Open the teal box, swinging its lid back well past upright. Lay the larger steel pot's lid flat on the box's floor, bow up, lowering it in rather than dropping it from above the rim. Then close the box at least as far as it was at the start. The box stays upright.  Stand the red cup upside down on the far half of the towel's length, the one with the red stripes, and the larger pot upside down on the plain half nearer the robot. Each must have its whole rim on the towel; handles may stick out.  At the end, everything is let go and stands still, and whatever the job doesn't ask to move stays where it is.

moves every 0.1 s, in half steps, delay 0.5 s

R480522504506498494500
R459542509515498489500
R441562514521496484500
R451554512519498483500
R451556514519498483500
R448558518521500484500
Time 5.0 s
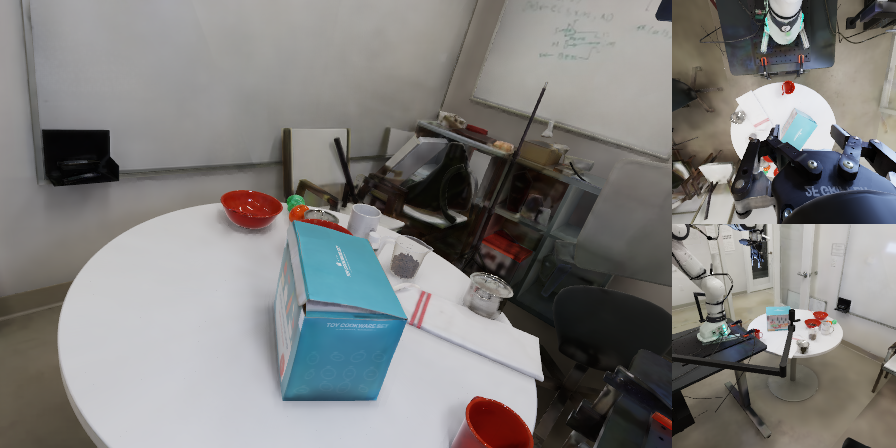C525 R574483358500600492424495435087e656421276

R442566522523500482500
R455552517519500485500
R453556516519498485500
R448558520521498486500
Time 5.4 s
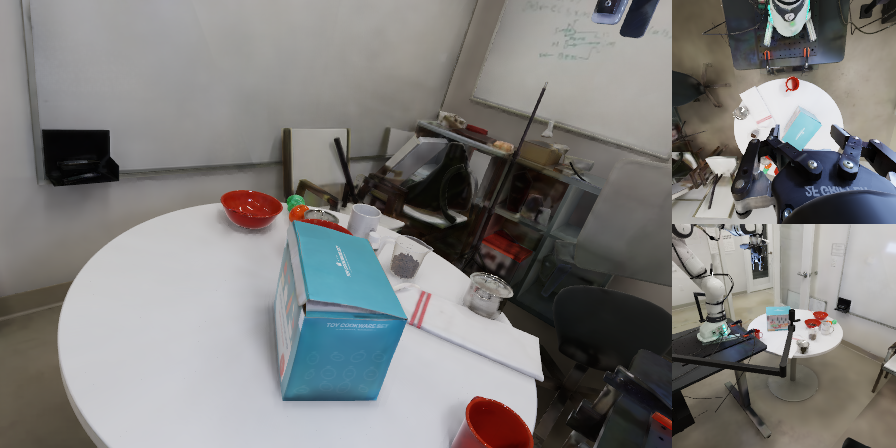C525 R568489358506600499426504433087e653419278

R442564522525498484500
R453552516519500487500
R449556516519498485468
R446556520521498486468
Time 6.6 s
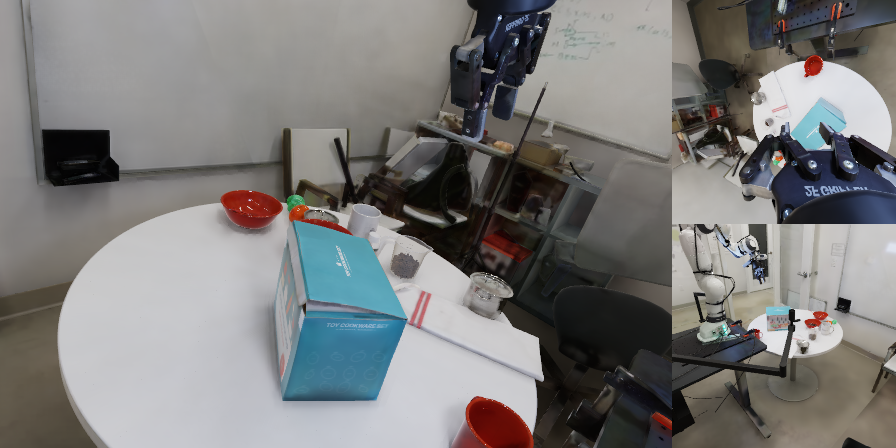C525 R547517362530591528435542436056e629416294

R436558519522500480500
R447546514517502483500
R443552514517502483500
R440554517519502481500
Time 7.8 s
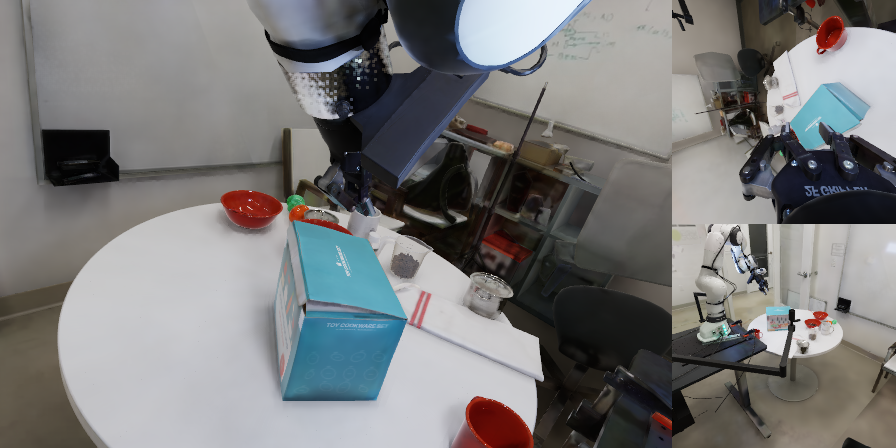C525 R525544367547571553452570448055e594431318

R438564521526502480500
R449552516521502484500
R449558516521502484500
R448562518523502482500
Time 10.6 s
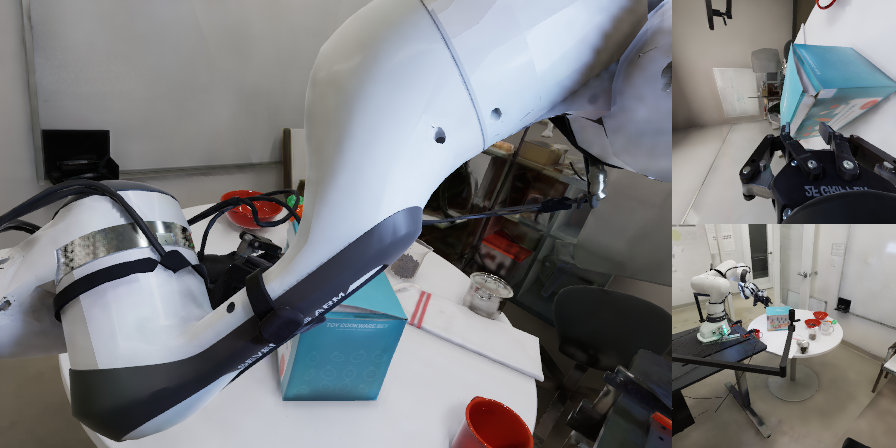C525 R502584373562527573482596479055e555496311

hold
hold
R514496503
R529492508
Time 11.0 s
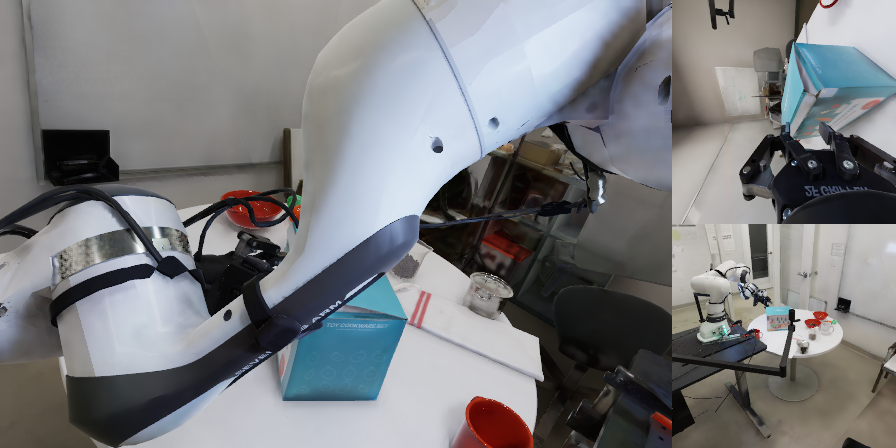C525 R501584373562526574484597480055e555497310

R539488511
R545484511
R537476509
R528472504500500506500
R522464502499498508500
R522460500499498508500
R524456498497498508500
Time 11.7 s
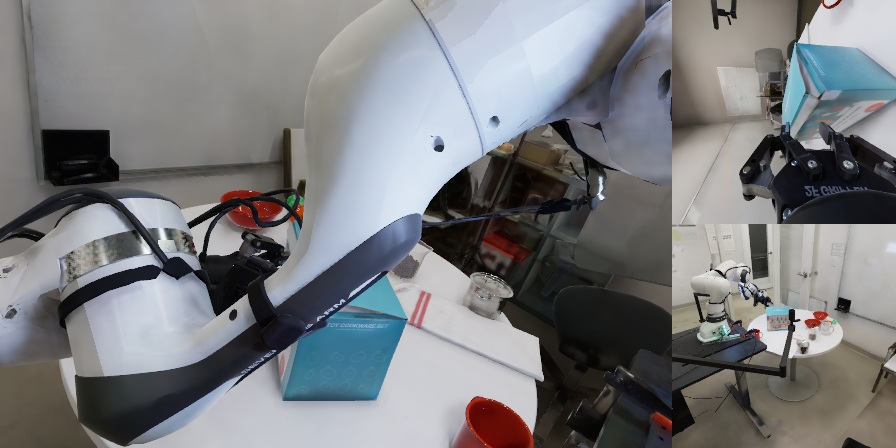C525 R503583374563524574486597480055e555496311

R526454500497498508500
R530462504497500508500
R532474506497500508500
R535488513497500508500
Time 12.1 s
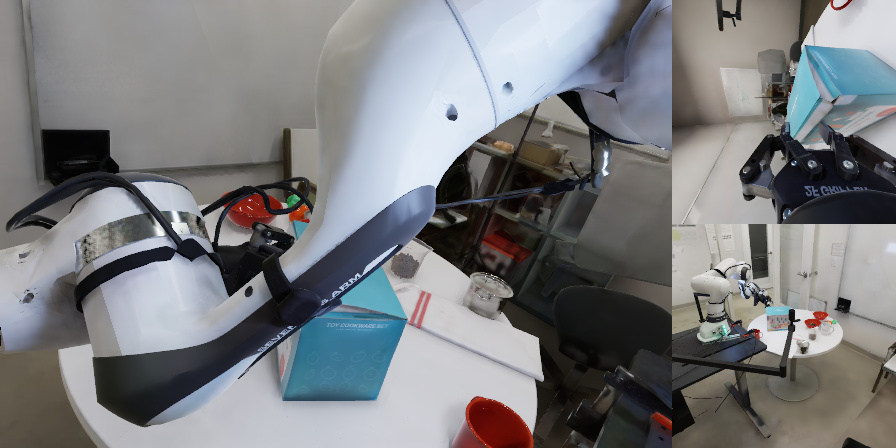C525 R506579375564523574487597481055e555491312

R537502515495500510500
R547474518493502515500
R555442520490506521500
R569416517484512531500
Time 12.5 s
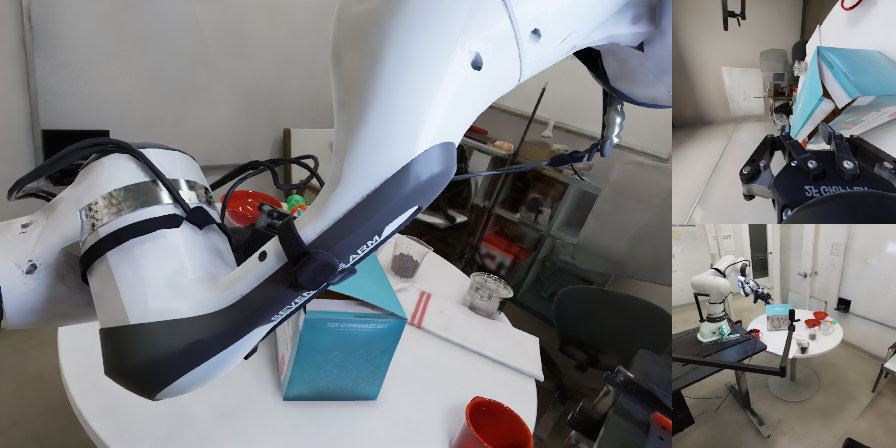C525 R507573376563523574487597482055e556485313

R582406508477518540500
R594416499472522546500
R603428492472524550500
R609444486472526550500
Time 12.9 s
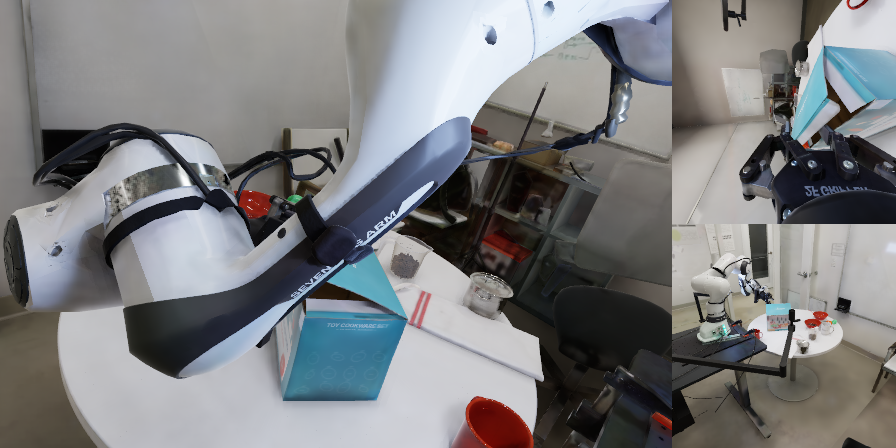C525 R510570378564523573486597481055e558479315

R614454483474526550500
R618466481474526550500
R618472479474526550500
R620478477476528550500
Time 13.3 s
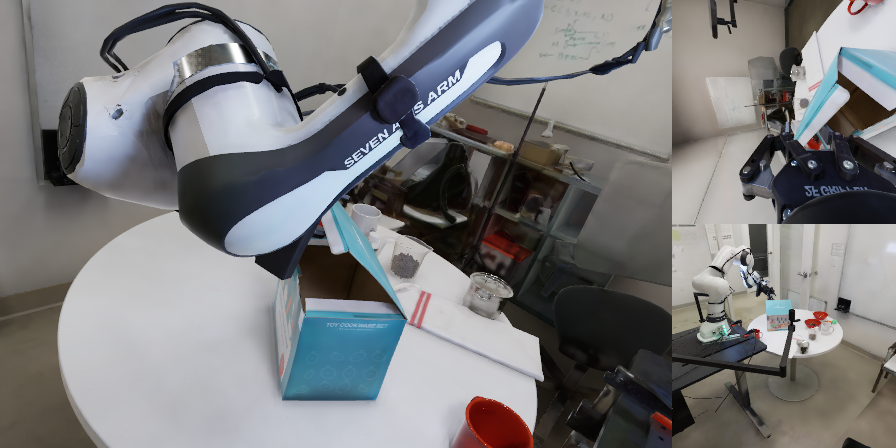C525 R516558384565539565470592475055e567461320

R620482475476528550500
R620490473476528550500
R618496473474528548500
R618504473474528548500
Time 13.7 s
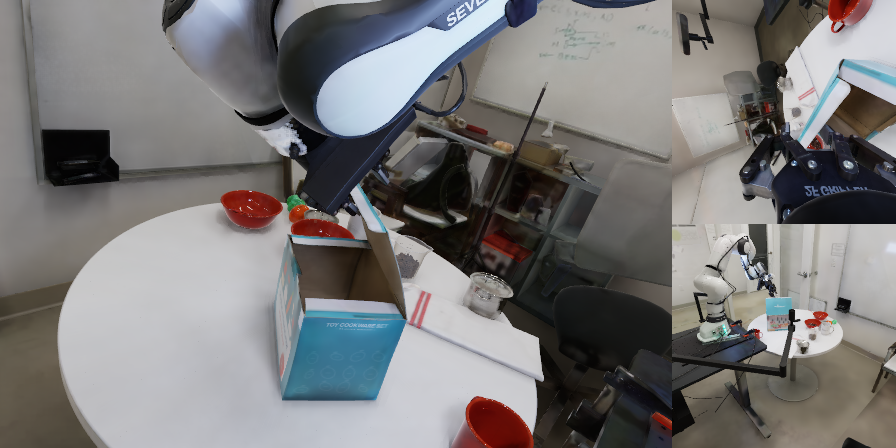C525 R528551386561560551449579468055e582443324

R614510475474528548500
R612518477476528548500
R608522476476528548500
R596516475479526544500
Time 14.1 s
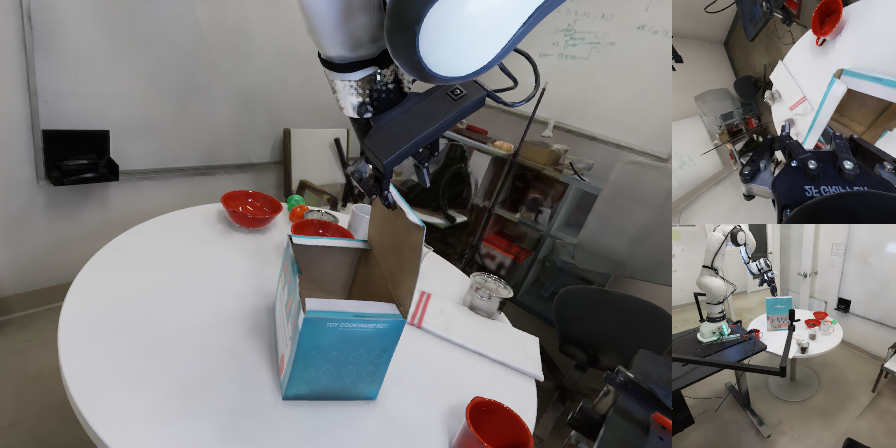C525 R540549388553576537431564467055e596431324

R586508475481524543500
R556460472487518533500
R532414472494514524500
R512418473499510514500
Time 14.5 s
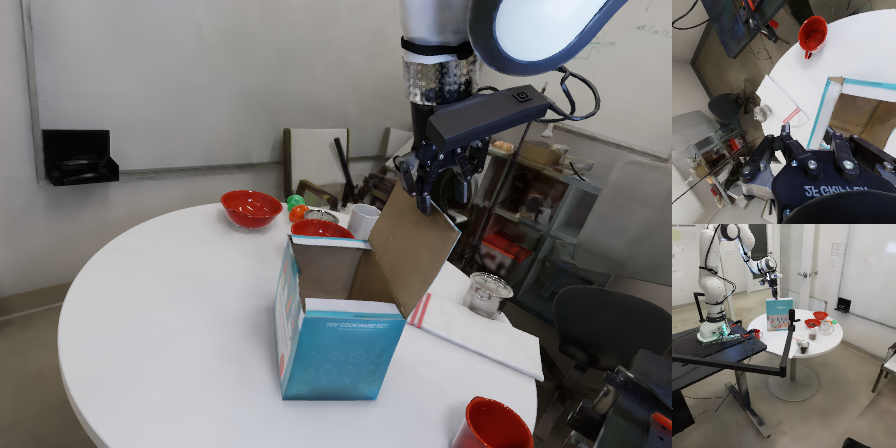C525 R556551389537591517413540471055e611423320

R510440469499508508500
R513472467498506506500
R513494467496506504500
R514502469496506504500
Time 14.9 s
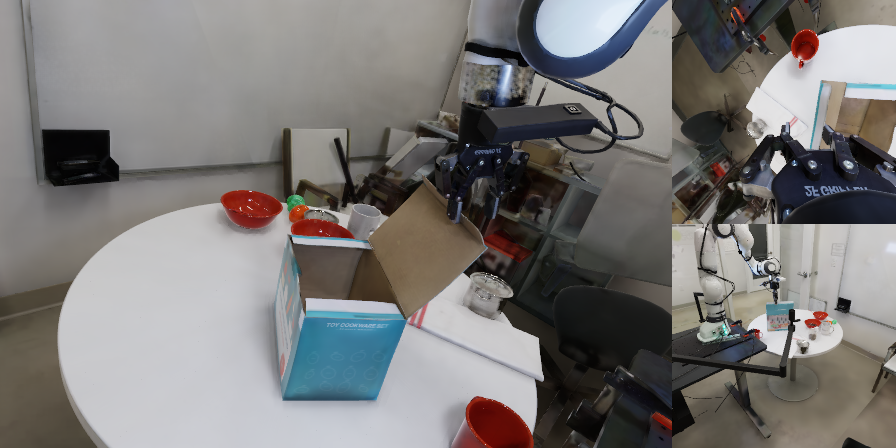C525 R566552389522597505405522476055e620420316

R512500471496506504500
R512496477
R507494485
R505494492
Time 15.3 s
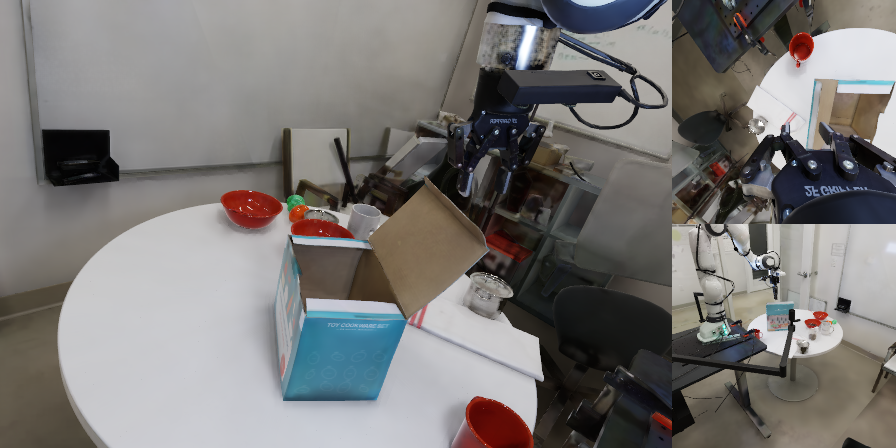C525 R566543389518598506404519477055e624417310

R502496498
hold
R500502504
R500504504
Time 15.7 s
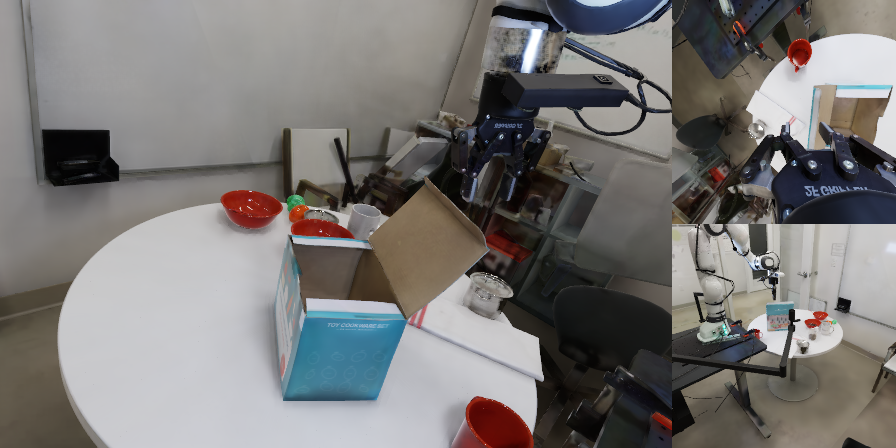C525 R567544386517598503404518479055e625417309

R500504504
R498504504
R498504504
R496504504
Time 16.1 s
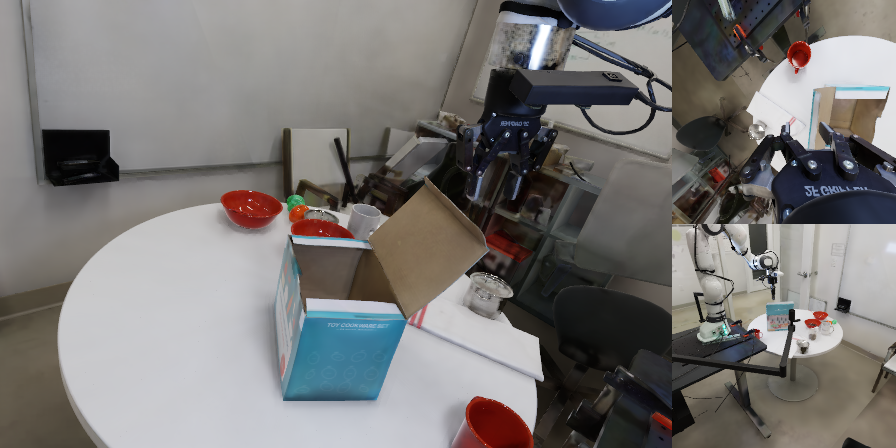C525 R568543385517599503404517480055e626417307

R496504504
R496504504
R498502504
R498502504
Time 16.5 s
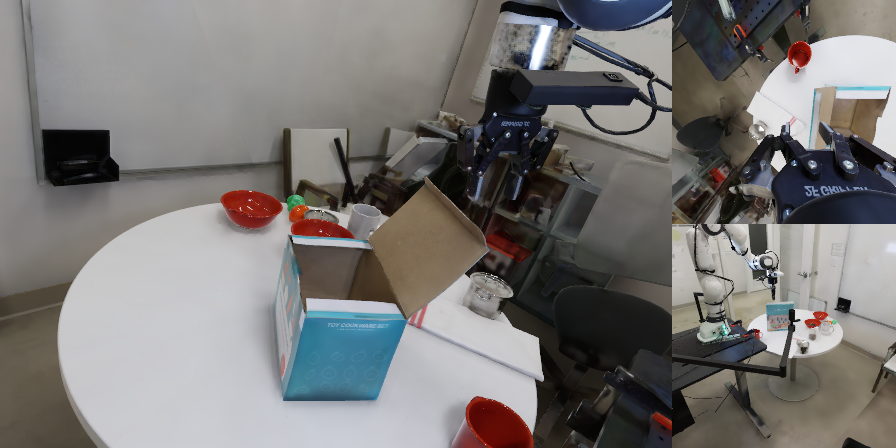C525 R568543385517599503404517480055e626417307

R498502504
R496500504
R496500504
R496500504
R496498504
R498498504
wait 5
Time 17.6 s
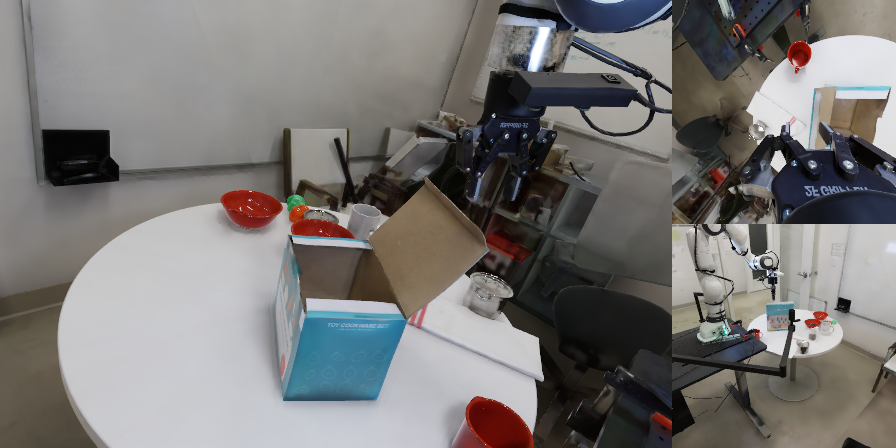C525 R568543385517599503404517480055e626417307

R524472526498486500500
R546444552496470502500
R563444569494466504500
R575452572492466501500
R575468564492468501500
R555480538492476499500
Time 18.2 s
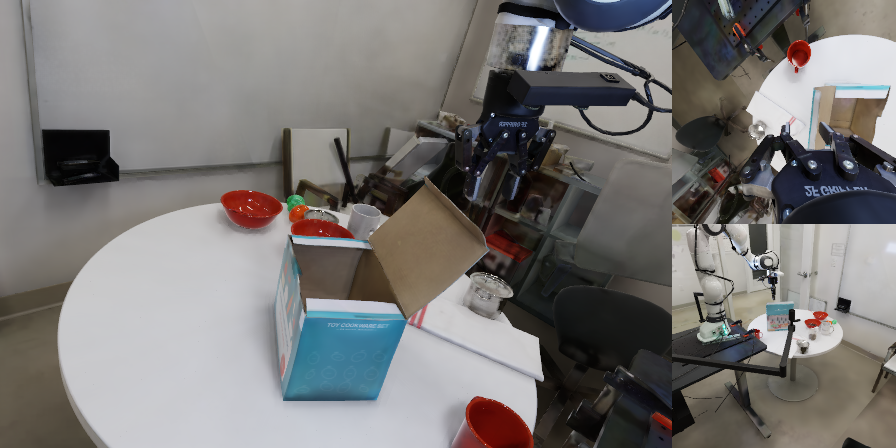C525 R567543386517599503404517479055e626417307

R551492538492478499500
R549502542492474501500
R556510554492472501500
R545510546494478502500
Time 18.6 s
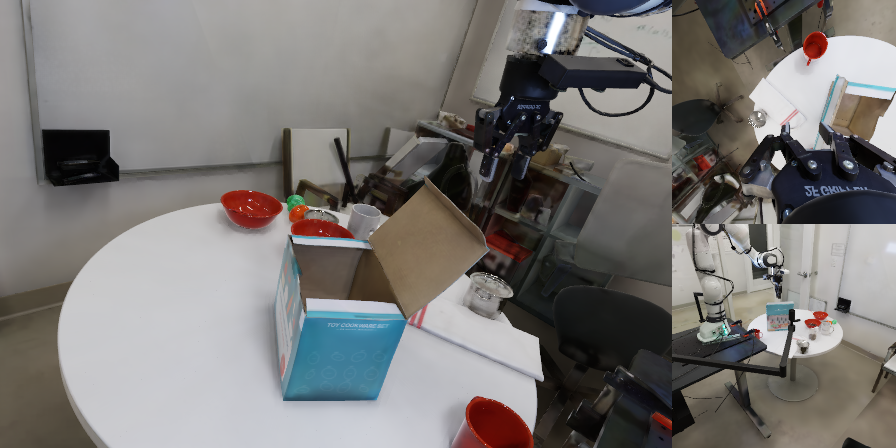C525 R575537397514599505408514463055e628417308

R544518552494478502475
R542526557496474504475
R547532566496472504478
R538528553496478504487
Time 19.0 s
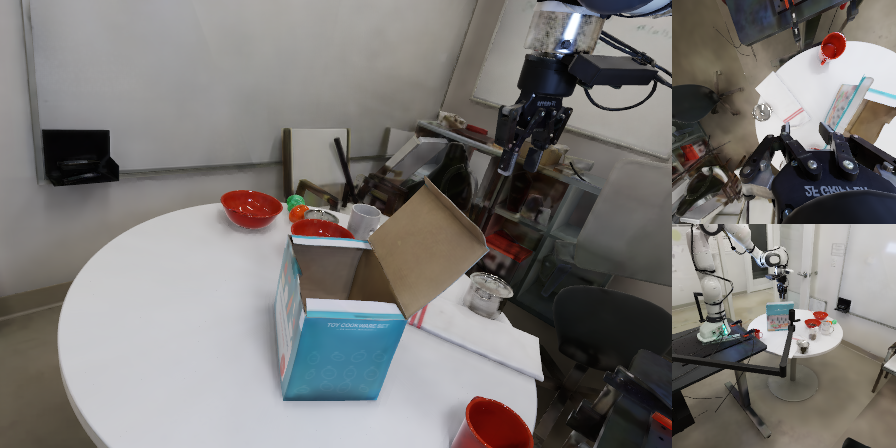C525 R584536405513599504414513450055e629417310

R538534553496478504500
R536540557498474504500
R541546563498472504500
R532538551498478502500
